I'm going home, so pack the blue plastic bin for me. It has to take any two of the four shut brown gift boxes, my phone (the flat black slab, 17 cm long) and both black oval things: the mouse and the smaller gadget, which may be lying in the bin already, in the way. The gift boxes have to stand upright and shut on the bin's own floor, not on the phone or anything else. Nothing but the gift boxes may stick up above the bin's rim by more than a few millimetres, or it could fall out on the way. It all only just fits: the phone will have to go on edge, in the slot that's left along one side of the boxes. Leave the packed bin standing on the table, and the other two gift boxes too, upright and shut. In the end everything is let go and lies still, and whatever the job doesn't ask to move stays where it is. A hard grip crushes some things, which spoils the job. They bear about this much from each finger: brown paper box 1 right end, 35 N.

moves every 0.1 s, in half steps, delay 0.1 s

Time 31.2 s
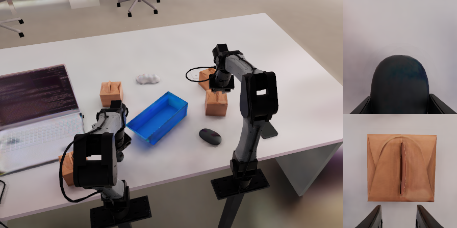C546 R551697473500594533600502496033 L443717404481597512566504575048

L502478513511500497490
L503480511511500497490
L501486510506500497490
L501490507
L501492507
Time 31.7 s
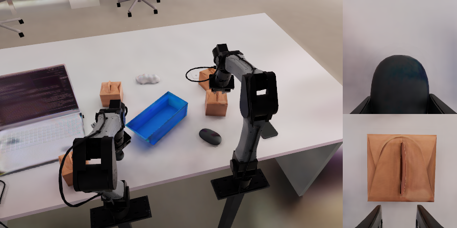C546 R551697473500594533600502496033 L443715405482597516566500575048

L501492507
L499492506
L500496504
hold
hold
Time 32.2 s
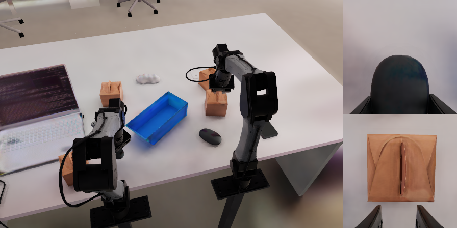C546 R552697473500594533600501496033 L443714406483597517566498575048

hold
R503496515505504498500 L500518500
R504494530510506499500 L502538501
R504500537510506499500 L503566502497498501490
R504508537508504498500 L505592496495498502490
R506538538 L504584497
R507560541 L502562501
R506552531 L502534508
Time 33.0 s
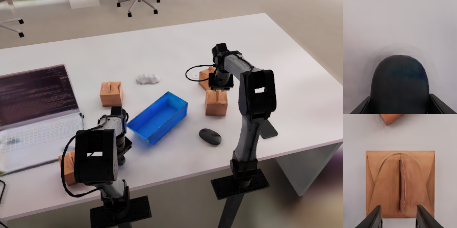C546 R552699480501593538600501495033 L443726405483597515566500575048

R504552518 L502520505
R502542513 L502516497
R501532510 L503516490
R503528504 L502518488
R504522497 L502518485495498502490
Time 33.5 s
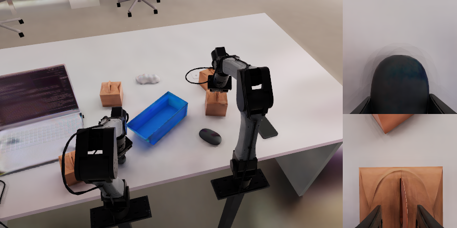C546 R552705484501592539600501494033 L443727408483597518566497575048

R504518493 L501516487495498502490
R505520491 L499510490496500503521
R503520490 L499504497499500502521
R503516490 L498500499499500502515
R502510497
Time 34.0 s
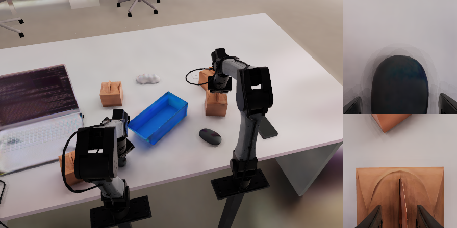C546 R552707483502592538600501494033 L443729406482597517565499576067

R501506498
hold
R501502498500500500473
R500500500500500500473
R500498500500500500487
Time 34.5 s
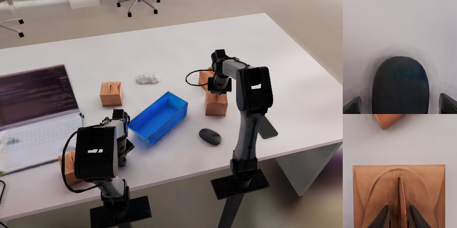C546 R553707483502593538600500494004 L443729406481597516565500576068

hold
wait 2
L499478502
L499458502
R500470500 L489424499503504499464
R500440500 L479400497506506501464
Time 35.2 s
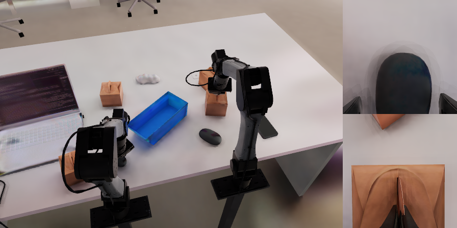C546 R553707483502593537600500494004 L443725406481597515566501576052

R491396500500484500500 L454394476507516504481
R482360499502468501500 L431404455504524505500
R450362483501456503500 L419414441501532507500
R422378463496448503500 L420416441501542507500
R408424448492450502500 L436424455502546505500
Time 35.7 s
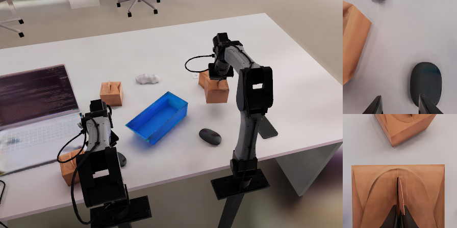C546 R549685486498591541600499509004 L428706399478595522569500572033

R396452444490452501500 L448432466504546505500
R399470448492456502500 L459440475505544503500
R428476462494470503500 L476454486506538501500
R429476471498472503500 L472456489508536502500
R422480475500472504500 L464460487510534503500
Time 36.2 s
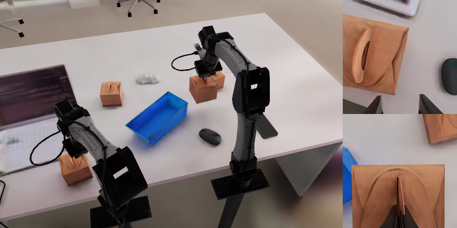C546 R533679479489593535594499533004 L418697392480595525580501560033

R408482471500466504500 L451458481511532504500
R421484476500472504500 L464464491512530507500
R423482477499472506500 L475480500512530507500
R420480478500472504500 L484496505513528505500
R407480473500468504500 L478506502513524505500
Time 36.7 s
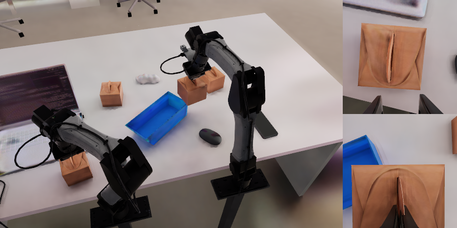C546 R519678475483593533587498549004 L410694387482594529586501551033

R421482474499472506500 L481508505511520504500
R422486472497472505500 L490506510511516504500
R428488473497474505500 L494498515511512504500
R425490474498472503500 L496494516511508504500
R429492471497474505500 L495492513511506501500
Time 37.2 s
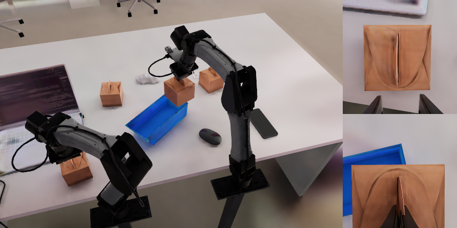C546 R504677471478593529577499564004 L408696386483594531589501545033

R446490479497480505500 L496494511511504501500
R457494483499484506500 L496494511511504501500
R463496484499484506500 L497494510508504502500
R465500485500486504500 L498496508506502501500
R465502485499486506500 L500498504
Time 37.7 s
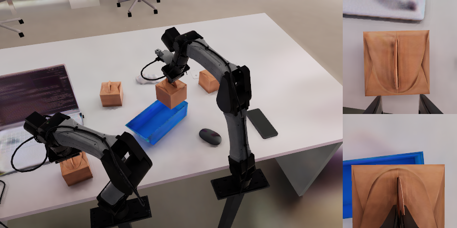C546 R497677469475593526571499570004 L407695388483592535590500543033

R466504488499486506500
R466504490499488506500
R466506490499488506500
R466506490499488506500
R471502491499490506500
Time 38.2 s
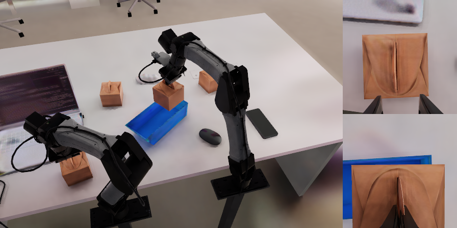C546 R494679468474593525567499574004 L407695388483592536590500543033

R477498492499492506500
R481498494499494506500
R482498495499496506500
R481496494499496506500
R482498492499496506500
R485498494499496506500
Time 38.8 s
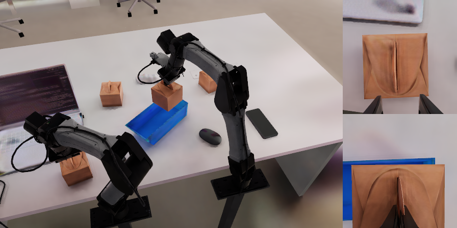C546 R493679467473593524566499575004 L407695388483592536590500543033

R489498496
R497498498
hold
hold
hold
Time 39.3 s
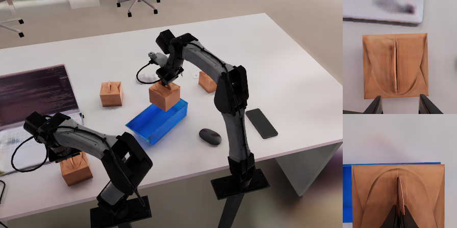C546 R491679467470593524565501576004 L407695388483592536590500543033

hold
hold
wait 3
R504510505 L494518506
R507524508 L488538514
R512544516 L479560525
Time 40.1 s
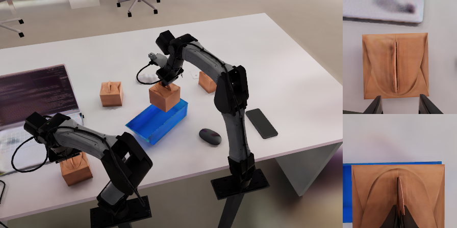C546 R491682467471593522565502576004 L407697388484592535590499544033

R514552524503498502500 L471570534
R513556530508496502500 L470556536
R513554537515498502500 L472536533503502506500
R506534533517498503500 L475516527504502509500
R503530536517498503500 L484506521505502507500
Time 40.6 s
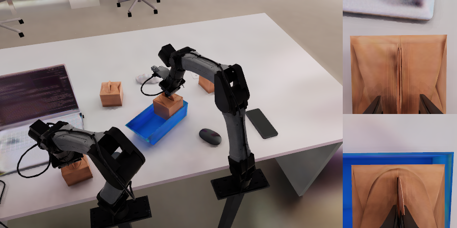C546 R495699468475595519564502577004 L404708391484593534590499544033

R502528545519500504500 L492504514
R503530539514500503500 L496502511
R506530531511502501500 L499500511
R504516525509502500500 L500502509
R503510520507502499500 L500502509
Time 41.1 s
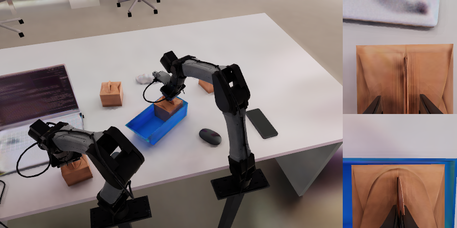C546 R494705472472593524563499578004 L403709392483592535590500544033

R505504516 L501502507500502500473
R506504515 L502502505500502500473
R507504513 L501502503500500500487
R505504512
R505504512
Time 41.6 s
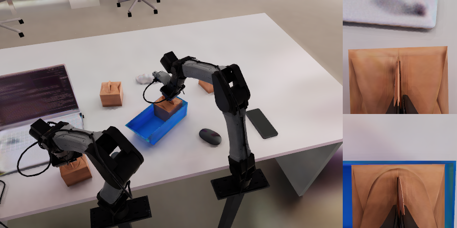C546 R494705472472593525563498578004 L403709393483592535590500544005

R504504509
R503504506 L498498499500500500507
R501504503 L500498500
R500502500500500500526 L504474505
R498500499500500500526 L511448509
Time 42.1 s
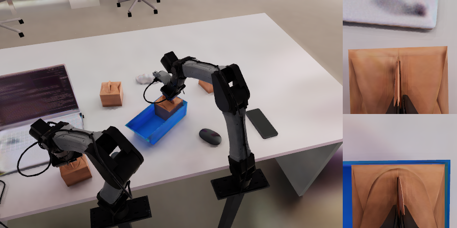C546 R494706474473592527563497577014 L403709393483592535590500544005

R499500497498500499516 L525426521500510500500
R501502494 L536412530501518503500
R503502495 L545416530502522501500
R503486495 L558432531498524499500
R503470495 L566442533497524496500
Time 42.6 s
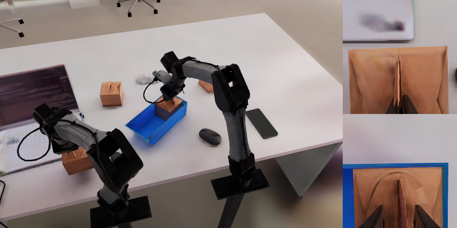C546 R494705474473592527563497577029 L409696400486592538595501532005

R499454497 L571450537499524497500
R515448494499502502540 L568452538498524499500
R532450488497504501540 L565454539500522500500
R546454480497506498540 L563454543500522500500
R565456475499508502530 L561460543500520500500
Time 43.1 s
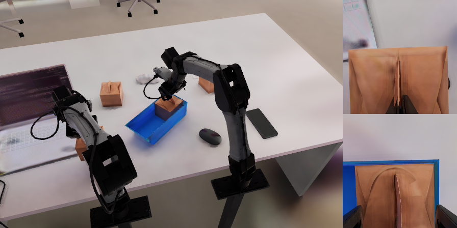C546 R498701474475594525565497576077 L424689410495592539599500512005

R576458467503508504521 L559462542498520499500
R589472460501510503506 L557462541500520500500
R564480472503506504500 L539468529500514500500
R558484475503506504500 L539468529500514500500
R560488474503506506500 L543466533499516502500
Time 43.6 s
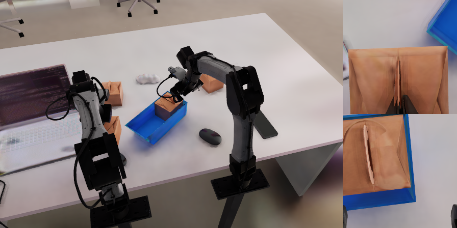C546 R514699470478594526571497570097 L435684418502592539600500496005

R572488470503508506500 L556460543502520501500
R557482477505506507500 L543466533502516501500
R557480480505506507500 L540468531502514501500
R558484478505504507500 L543466533500516500500
R569490468503504506500 L554462542502522501500
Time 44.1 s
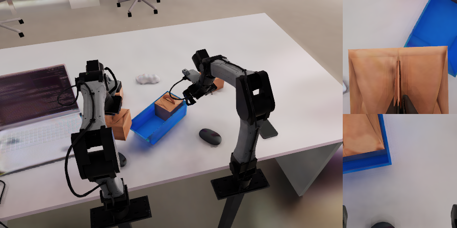C546 R528700465480594526576498565097 L446680427507592538598500482005

R554488473503504506500 L543466533502516501500
R553486475504504505500 L542468531502516501500
R558490475503504506500 L546468533500518500500
R569496468502504505500 L554462542500522500500
R556492474503504506500 L543470533500518500500
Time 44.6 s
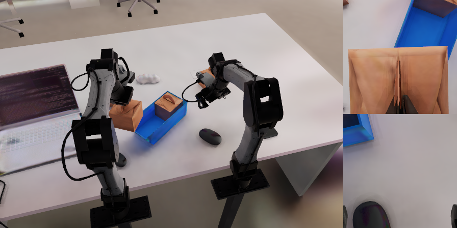C546 R543701461482594527581499559097 L457675436512592537595500468005

R552492472504502505500 L543472529500520500500
R554494469502502505500 L549474527500522500500
R566498464500504504500 L559470538500526500500
R554494469 L550476530500522500500
R549496466500500504500 L544494527500524500500
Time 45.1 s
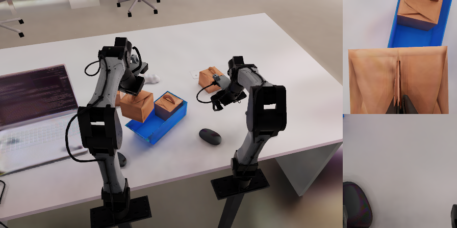C546 R559701457484594529586498551097 L467671445516592536590501456005

R553498463500500504500 L545510523498526499500
R564500460499502506500 L551518531498530499500
R550500464 L545512530501526498500
R545500465500500504500 L533514523504522497500
R547500465502500505500 L522516514506520497500
